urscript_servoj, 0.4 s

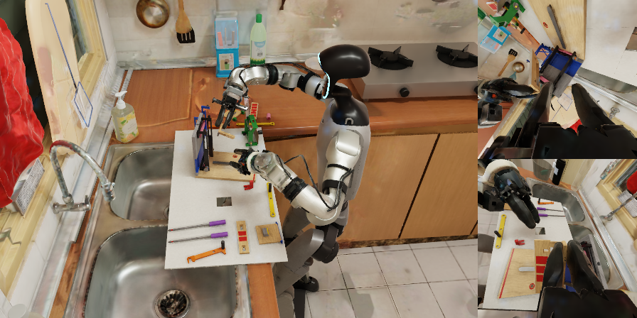R joints -89 -48 64 20 50 19 56, 363 14 193, 19 84 -51, 95 -3 31, 6. L joints -18 64 -3 -26 58 -41 -27, 305 102 136, 68 -58 -44, 31 78 -55, 28. Camera 143 1033 919, 12 -76 -64, -99 -16 0
servoj([-1.5468, -0.8370, 1.1087, 0.3545, 0.8767, 0.3283, 0.9714]) # right
rq_move(234) # right
servoj([-0.3113, 1.1179, -0.0444, -0.4584, 1.0168, -0.7133, -0.4698]) # left
rq_move(156) # left

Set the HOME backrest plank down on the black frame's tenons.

servoj([-1.5135, -0.7862, 1.0590, 0.3121, 0.9628, 0.3806, 0.8253]) # right
rq_move(255) # right
